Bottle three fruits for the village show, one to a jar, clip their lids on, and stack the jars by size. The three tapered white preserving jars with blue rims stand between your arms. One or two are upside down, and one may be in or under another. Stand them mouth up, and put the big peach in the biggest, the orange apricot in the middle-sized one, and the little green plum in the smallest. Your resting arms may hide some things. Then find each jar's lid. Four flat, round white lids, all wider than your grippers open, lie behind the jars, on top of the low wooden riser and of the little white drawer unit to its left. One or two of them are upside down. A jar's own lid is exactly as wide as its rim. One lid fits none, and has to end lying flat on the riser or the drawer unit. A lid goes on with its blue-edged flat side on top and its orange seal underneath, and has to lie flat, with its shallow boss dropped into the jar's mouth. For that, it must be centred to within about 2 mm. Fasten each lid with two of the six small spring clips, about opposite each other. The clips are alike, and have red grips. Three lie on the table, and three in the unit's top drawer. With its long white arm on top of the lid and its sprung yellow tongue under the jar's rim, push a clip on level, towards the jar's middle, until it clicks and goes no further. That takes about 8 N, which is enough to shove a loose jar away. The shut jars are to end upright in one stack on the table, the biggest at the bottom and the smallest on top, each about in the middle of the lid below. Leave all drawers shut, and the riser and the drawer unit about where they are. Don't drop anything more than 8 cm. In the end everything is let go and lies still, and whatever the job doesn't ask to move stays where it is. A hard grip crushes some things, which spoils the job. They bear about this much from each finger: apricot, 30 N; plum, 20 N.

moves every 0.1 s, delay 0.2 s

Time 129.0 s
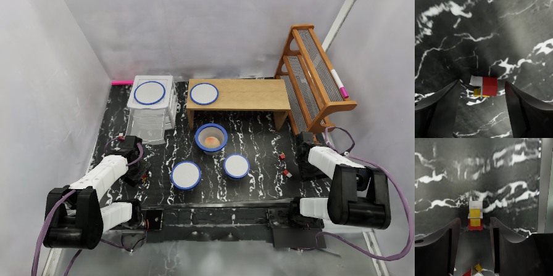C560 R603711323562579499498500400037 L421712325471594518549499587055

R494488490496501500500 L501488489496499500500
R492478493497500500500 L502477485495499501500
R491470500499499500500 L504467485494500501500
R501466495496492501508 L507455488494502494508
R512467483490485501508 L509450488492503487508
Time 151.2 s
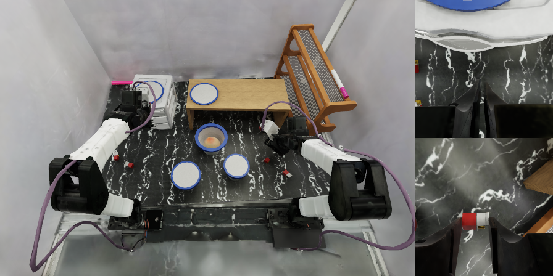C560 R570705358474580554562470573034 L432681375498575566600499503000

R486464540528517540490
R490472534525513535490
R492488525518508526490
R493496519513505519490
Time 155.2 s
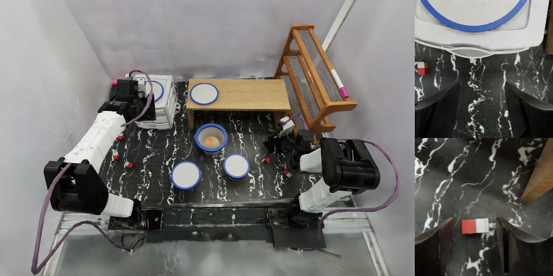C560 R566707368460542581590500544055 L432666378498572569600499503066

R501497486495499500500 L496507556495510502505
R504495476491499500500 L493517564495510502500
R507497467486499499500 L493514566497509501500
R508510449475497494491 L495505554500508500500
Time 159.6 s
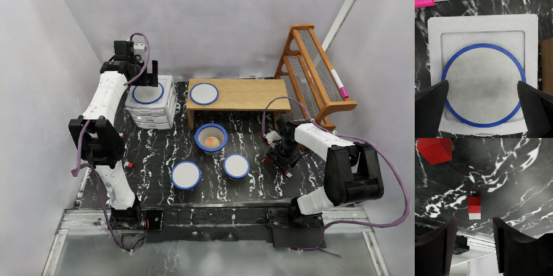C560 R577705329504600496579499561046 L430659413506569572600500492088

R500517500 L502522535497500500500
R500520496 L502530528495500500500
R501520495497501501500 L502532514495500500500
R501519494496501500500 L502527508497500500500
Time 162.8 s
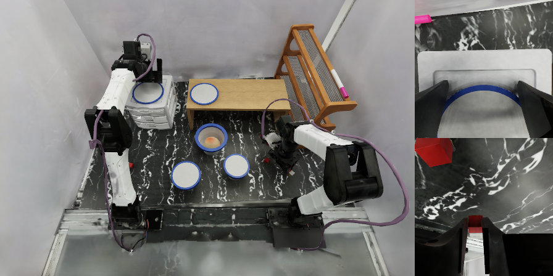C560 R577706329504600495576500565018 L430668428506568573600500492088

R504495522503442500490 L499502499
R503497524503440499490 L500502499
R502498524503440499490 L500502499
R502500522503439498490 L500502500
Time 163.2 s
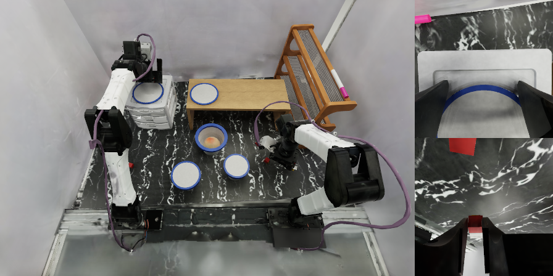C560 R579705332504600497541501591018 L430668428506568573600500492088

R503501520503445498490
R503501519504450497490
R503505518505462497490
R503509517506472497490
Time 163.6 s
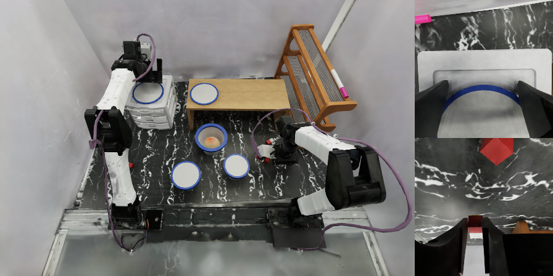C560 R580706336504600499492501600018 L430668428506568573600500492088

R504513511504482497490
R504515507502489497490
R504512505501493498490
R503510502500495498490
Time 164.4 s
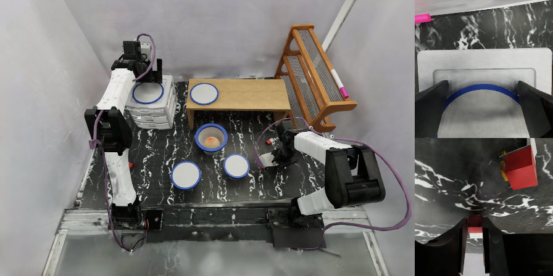C560 R580711339504600503464499593018 L430668428506568573600500492088

R503502501500498498490
R503501501500498498490
R503501501
R502501500
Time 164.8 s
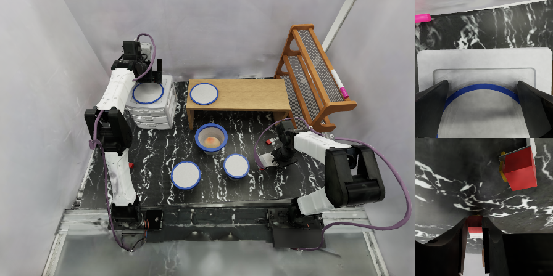C560 R580712339504600503464498593018 L430668428506568573600500492088

hold
hold
hold
hold
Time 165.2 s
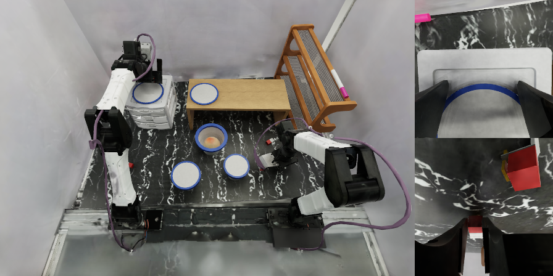C560 R581712339506600503462499593018 L430668428506568573600500492088

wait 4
R500500500500500500521 L500500499
R500500500500500500521 L500499497
R500500500500500500520 L499499492501500500500
L499499488
R500499500 L499500481
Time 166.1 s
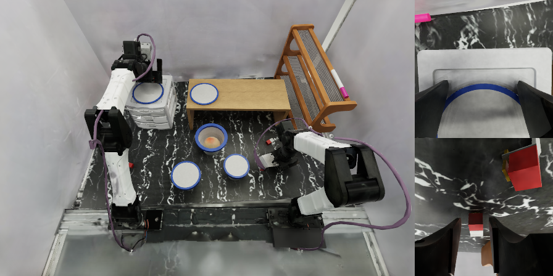C560 R581712339506600503462499593037 L430668428506568573600500492088

L499500477
R500493496498500500500 L499501477
R501486492496500500500 L499502479
R500476493497500500500 L500502485
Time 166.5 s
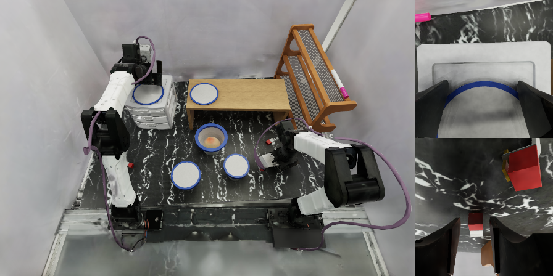C560 R581712339506600503462499593038 L430668425506566575600500491088

R499465498 L500502488
R498463506503500500500 L500502490
R497468507504500501500 L499502490497500500500
R498480502 L499503490497500500500
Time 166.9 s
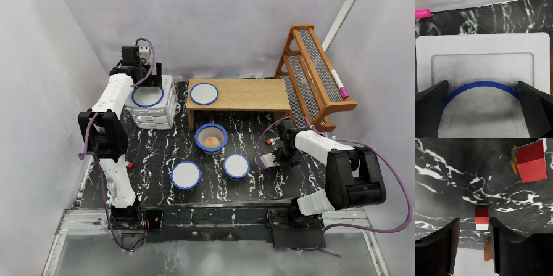C560 R581708338506600501462502593038 L430668423507566575600500491088

R499487500 L499502490497500500500
R498490501 L500502490
R498490503 L500502492
R498490504 L500502493
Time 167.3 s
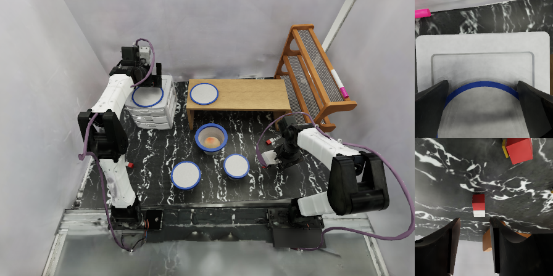C560 R581704338506600502462501593038 L430668422507566575600500491088

R498490504 L500501494
R498491504 L500501494
R498494503 L500501496
R499498500 L500501496
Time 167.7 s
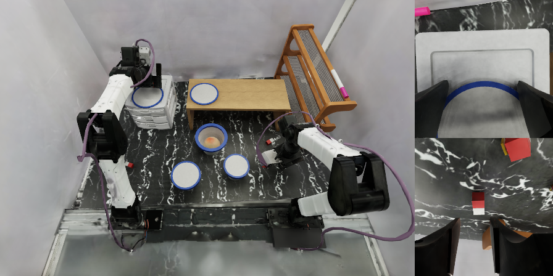C560 R581702339506600502462500593038 L430668421507566575600500491088

L500501497
L500501497
L500501497
L500501497
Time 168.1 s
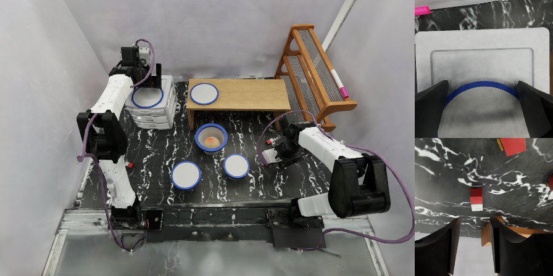C560 R581701339506600503462499593038 L430668421507567574600500491088

L500500497
L500499497501500500500
L499499491
L499499486
L498500484
L498501484
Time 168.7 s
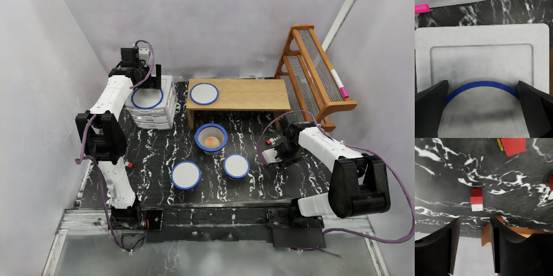C560 R581701339506600503462499593038 L430668419507567574600500491088

L498502489
L498502493
L498501499
L498502502
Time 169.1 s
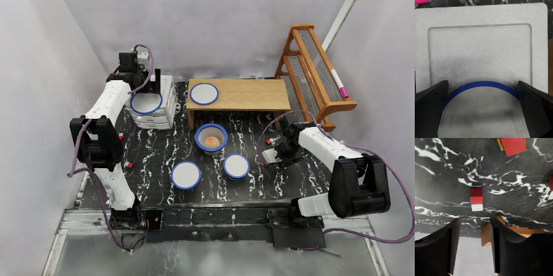C560 R581701339506600503462499593038 L430668413507567574600500491088

L498500503499499500500
L498499504
L498495507496499500500
L498491510495498500500
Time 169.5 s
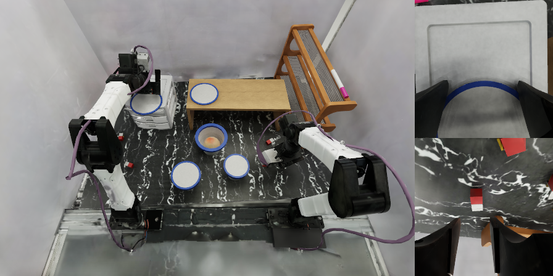C560 R581701339506600503462499593038 L430668412507567574600500490088

L499483520497498500500
L500474529
L500470533507498500500
L500465534511498500500
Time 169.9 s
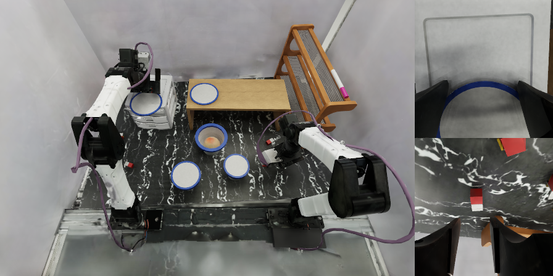C560 R581701339506600503462499593038 L430668412507575566600499491088

L499467527513498500500
L499467526514498500500
L498470525514498500500
L499471525514498500500
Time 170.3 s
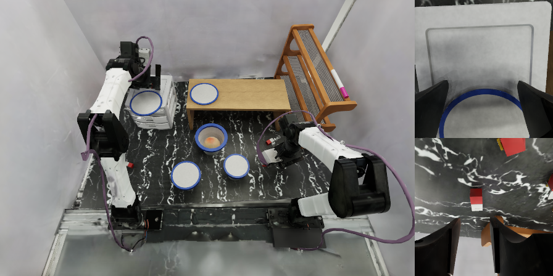C560 R581701339506600503462499593038 L430667414507577563600499491088

L499470526515498500500
L499471527515498500500
L498473525515498500500
L499477523513498499500
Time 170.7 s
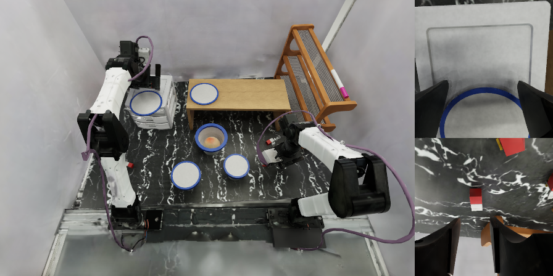C560 R581701339506600504462499593038 L430666414507577563600499491088

L499484519511499499500
L500488514508499499500
L501492510506499499500
L501495506503499499500
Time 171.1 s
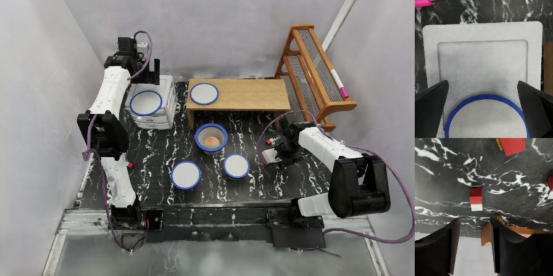C560 R581701339506600504462499593038 L430662418506572569600500491088

L500498503
hold
hold
L500502498
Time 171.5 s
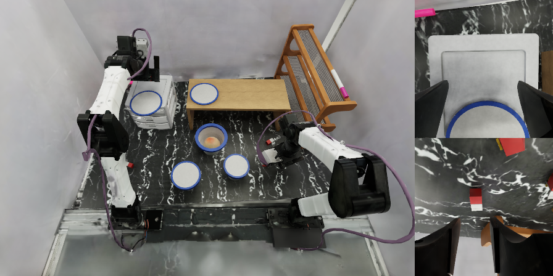C560 R581701339506600504462499593038 L430660421506568573600500492088

L500502498
L500502498
L501502498
L500502499
L500502499
L499502499
L500501499
L500501499
L500501499
L501494500503496494460
L503485501507492487460
L504471497514484474460
L504455493521478463480
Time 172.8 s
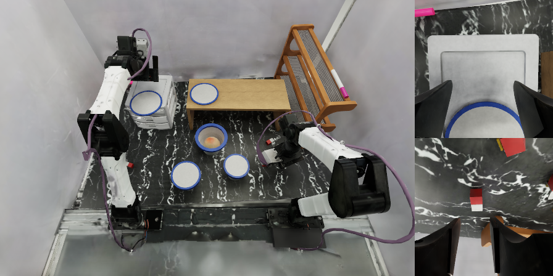C560 R581701339506600503462499593038 L430660421506568573600498494064

L502440477527478455485
L500426468534480452494
L498434452533483451500
L497447443531485451500
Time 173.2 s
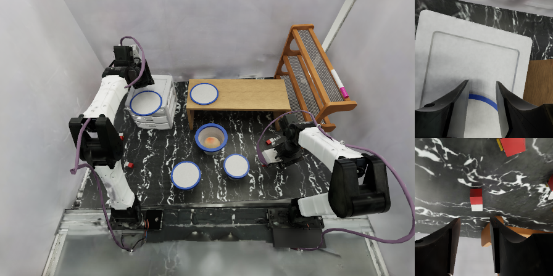C560 R581701339506600503462499593038 L431660415508561579594470514031

L497460437528486451500
L496470434525487452500
L497472434526489454500
L497471434527490457500
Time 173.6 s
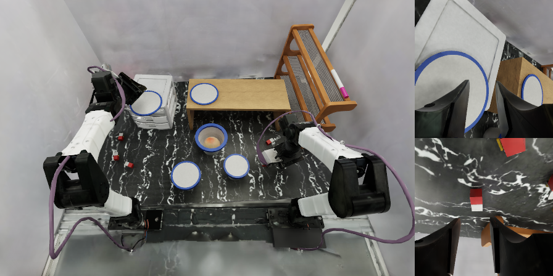C560 R581701339506600503462499593038 L428653395512538592568429521031

L498478445528493463500
L499486456527496467500
L500496471528500474500
L500504478528502478500
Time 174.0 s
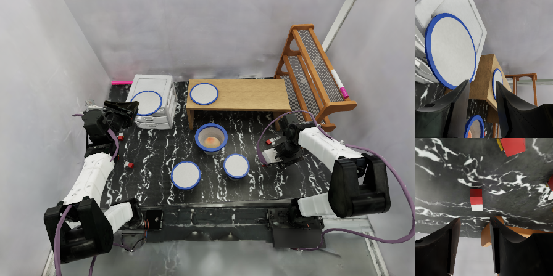C560 R581701339506600503462499593038 L425652376508519598535408515031

L501523487518502482500
L502538493508501485500
L503527497505501490500
L504510500506501495500
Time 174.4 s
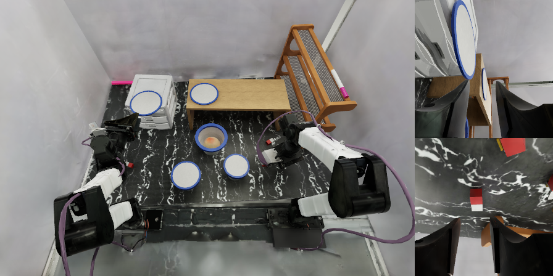C560 R581701339506600503462499593038 L424664370507503600507400503031

L503485500511501499500
L502481498511501501500
L502484497508501502500
L502489496506501502500
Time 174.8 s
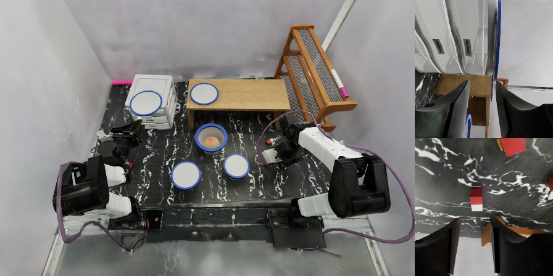C560 R581701339506600503462499593038 L424673371507505600498400505031

L502492496504501502500
L502493496504501502500
L503494496503501501500
L503496496
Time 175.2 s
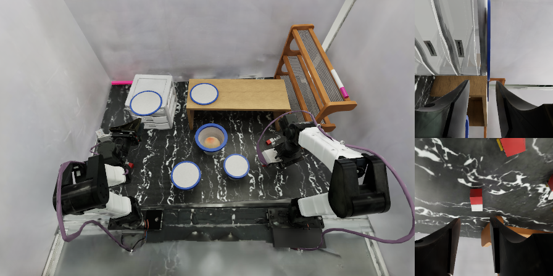C560 R581701339506600503462499593038 L424671371507501600499400501031

L503499497
L502500497
L501500499
hold
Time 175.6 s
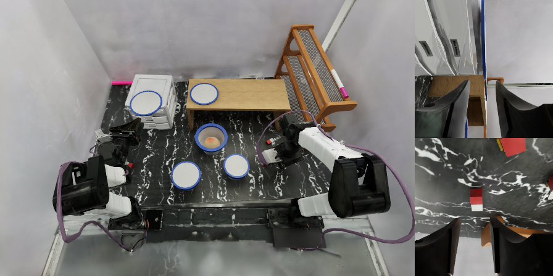C560 R581701339506600503462499593038 L424670370507499600500400499031

hold
hold
hold
L500501502
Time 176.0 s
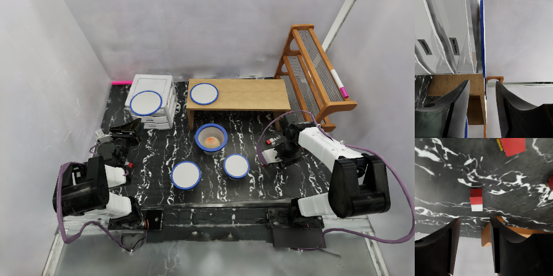C560 R581701339506600503462499593038 L425670370508499600500400499031

L499501504
L499500510
L499500515500499500500
L500500521
L499499524
L497497521
L495495518501497501500
L495495513502497501500
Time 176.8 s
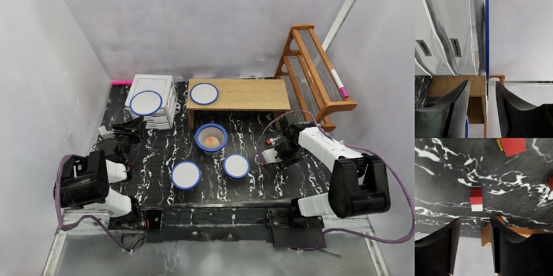C560 R581701339506600503462499593038 L426671374511500599499400501031

L495496510501497501500
L495500508
L495500507
L495500507500497500470
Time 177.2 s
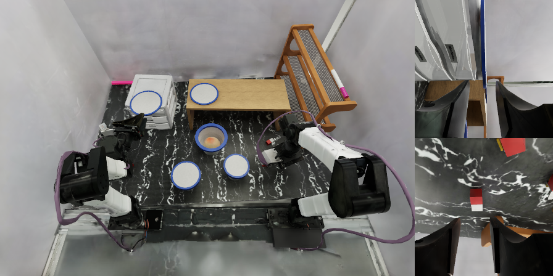C560 R581701339506600503462499593038 L427670376510499599499400499031

L495500507500497500470
L496500506500498500481
L497500504
L498500502
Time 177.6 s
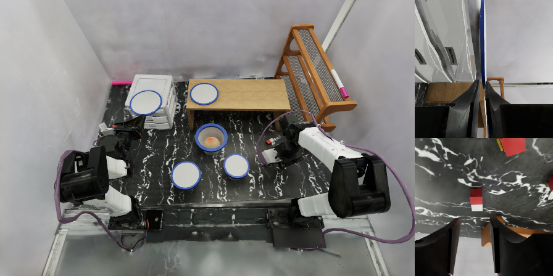C560 R581701339506600503462499593038 L426670377509499600499400499004

hold
L499499501498500500498
L499499500496500500498
L501491499495500500498
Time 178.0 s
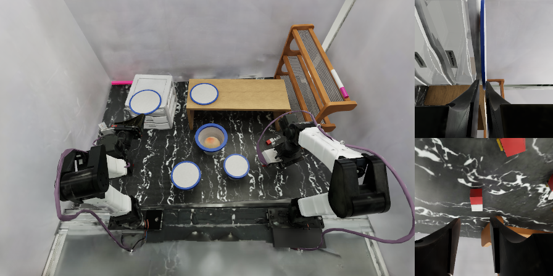C560 R581701339506600503462499593038 L426670378508499600499400499004

L503484497495500500498
L517482490497504500498
L529483485498508501498
L553492472496523502498
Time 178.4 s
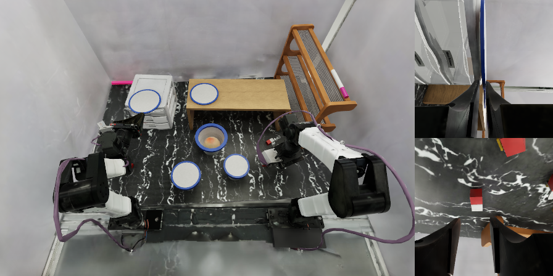C560 R581701339506600503462499593038 L425667378508503600499400503004

L569500462494535503498
L575505456494542503498
L577508454493544504498
L574507454494544504498
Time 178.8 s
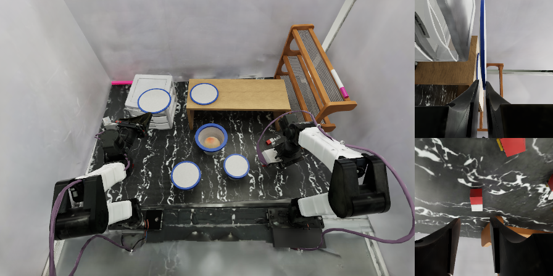C560 R581701339506600503462499593038 L439661372525504597501400504004

L571500455496543504498
L567494460499540503498
L564493464500537502498
L553506470504528501498
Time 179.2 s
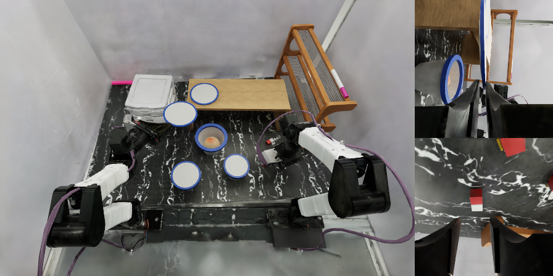C560 R581701339506600503462499593038 L460664361560512579507401510004

L544521477506520500498
L529533481503512500498
L518538482500508500498
L507520487502504500498
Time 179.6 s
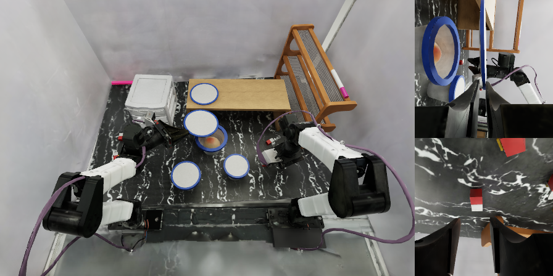C560 R581701339506600503462499593038 L476668354579514560511401509004

L502504492505502499498
L500494495507501498498
L500493494506501498498
L500496494504501499498
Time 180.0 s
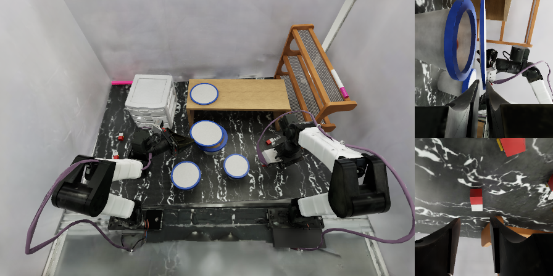C560 R581701339506600503462499593038 L480676351581517556512401512004

L500499493
L500499494
L500497496
L500496498
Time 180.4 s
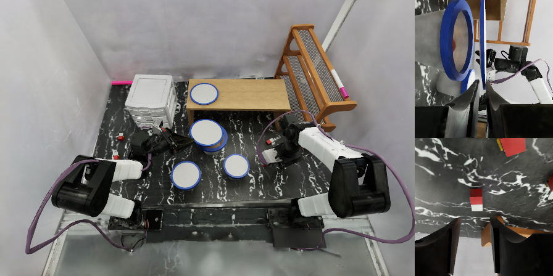C560 R581701339506600503462499593038 L480676350581515556512401509004

L500496499
L501497498
L501499498
L501501498
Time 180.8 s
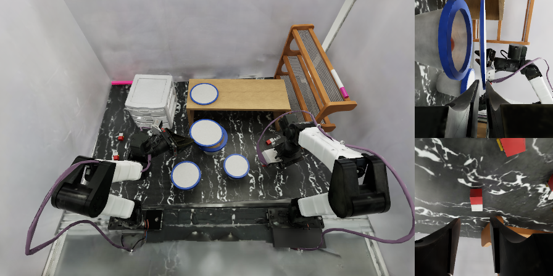C560 R581701339506600503462499593038 L480675350581514557511401508004

hold
L500502499
hold
hold
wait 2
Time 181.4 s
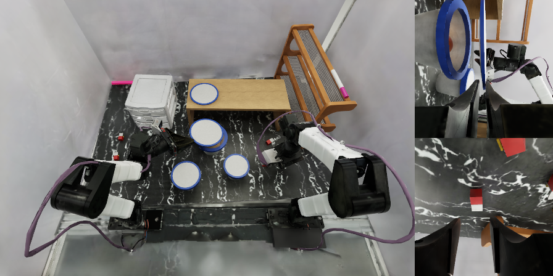C560 R581701339506600503462499593038 L480674350582513556511401507004

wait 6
L502502503501500500498
L504502505503499499498
L507507507
L510510508503500499498
L507508508504499499498
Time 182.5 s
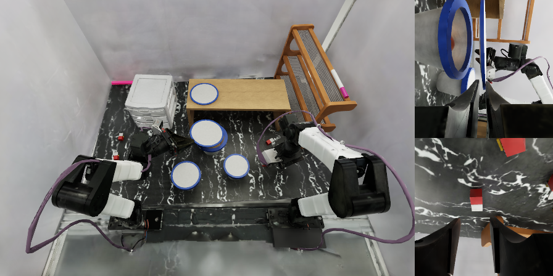C560 R581701339506600503462499593038 L480676349582514555512401508004

L503505509504498499498
L500501509505497498498
L500501508504497499498
L500501507504497499498
